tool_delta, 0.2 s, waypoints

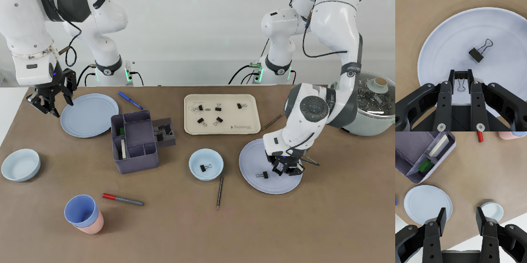R -367 594 501, -6 100 -1, -51 -4 -86, 48. L 297 845 443, 1 100 2, -75 -1 66, 24. Camera 886, 2 81 58, 100 -2 0

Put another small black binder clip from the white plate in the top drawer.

R500500500500500500501 L536573453500502480476
